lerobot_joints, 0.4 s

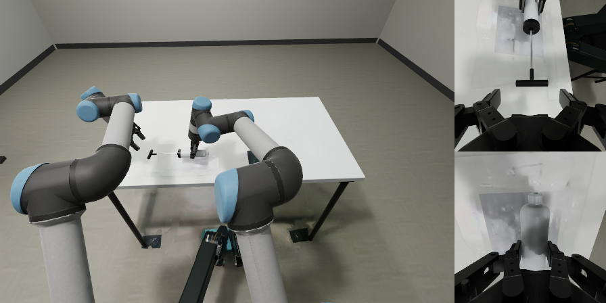R joints -163 -45 61 -109 -77 108, 697 175 69, -1 24 -97, -100 -1 0, 35. L joints -168 -44 49 -78 -119 103, 710 418 122, -16 -52 -84, -98 -1 19, 85. Camera -71 17 865, 70 -1 -72, -2 -100 0
{"right_j1.pos": -162.6, "right_j2.pos": -45.3, "right_j3.pos": 60.7, "right_j4.pos": -109.4, "right_j5.pos": -76.6, "right_j6.pos": 107.9, "right_grip.pos": 41, "left_j1.pos": -168.2, "left_j2.pos": -43.7, "left_j3.pos": 48.8, "left_j4.pos": -77.9, "left_j5.pos": -118.5, "left_j6.pos": 103.0, "left_grip.pos": 100}

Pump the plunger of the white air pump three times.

{"right_j1.pos": -162.5, "right_j2.pos": -45.5, "right_j3.pos": 60.7, "right_j4.pos": -109.3, "right_j5.pos": -76.6, "right_j6.pos": 107.9, "right_grip.pos": 0, "left_j1.pos": -168.3, "left_j2.pos": -43.9, "left_j3.pos": 50.2, "left_j4.pos": -79.1, "left_j5.pos": -118.6, "left_j6.pos": 102.9, "left_grip.pos": 100}
